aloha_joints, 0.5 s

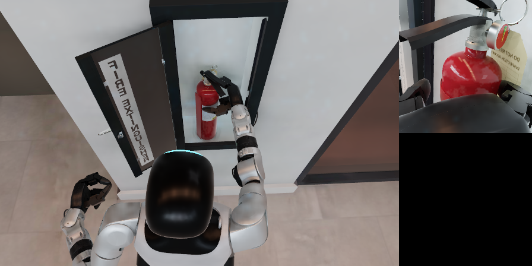R joints -61 -15 17 59 16 6 2, 463 -24 950, 16 97 -16, 98 -14 15, 89, tips -18 31 133, -20 136 128, -48 46 58. L joints 32 23 28 3 -32 -11 -36, 156 254 871, 40 -91 1, 91 40 3, 0, tips -1 79 122, 0 84 127, 45 45 60. Camera -153 -46 1743, 51 4 -86, 8 -100 0
[0.555, 0.396, 0.493, 0.060, -0.556, -0.188, -0.623, 0.00, -0.001, 0.079, 0.122, 0.000, 0.084, 0.127, 0.045, 0.045, 0.060, -1.064, -0.267, 0.292, 1.024, 0.275, 0.100, 0.041, 0.94, -0.018, 0.031, 0.133, -0.020, 0.136, 0.128, -0.048, 0.046, 0.058]

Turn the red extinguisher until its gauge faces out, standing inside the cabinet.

[0.555, 0.396, 0.493, 0.060, -0.556, -0.188, -0.623, 0.00, -0.001, 0.079, 0.122, 0.000, 0.084, 0.127, 0.045, 0.045, 0.060, -1.067, -0.266, 0.276, 1.044, 0.286, 0.090, 0.051, 0.58, -0.016, 0.041, 0.135, -0.018, 0.129, 0.129, -0.048, 0.046, 0.058]
